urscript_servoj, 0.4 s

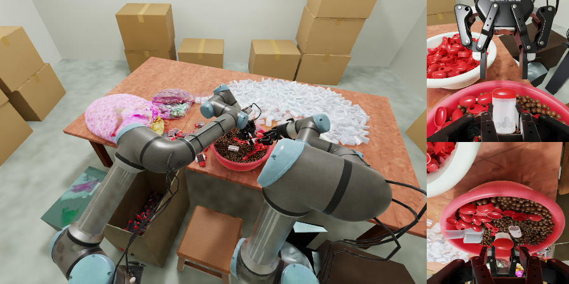R joints 63 -78 112 -132 -45 -78, 625 -268 195, 42 58 -70, -81 58 -1, 54. L joints 54 -34 44 -101 -135 -91, 649 -232 152, -41 -58 -71, -82 58 0, 35. Camera -129 -55 952, 69 3 -73, 4 -100 0
servoj([1.0925, -1.3649, 1.9608, -2.3118, -0.7911, -1.3693]) # right
rq_move(97) # right
servoj([0.9466, -0.5936, 0.7765, -1.7629, -2.3575, -1.5803]) # left
rq_move(154) # left

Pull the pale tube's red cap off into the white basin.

servoj([1.1213, -1.3182, 1.9693, -2.3903, -0.7969, -1.3300]) # right
rq_move(96) # right
rq_move(209) # left
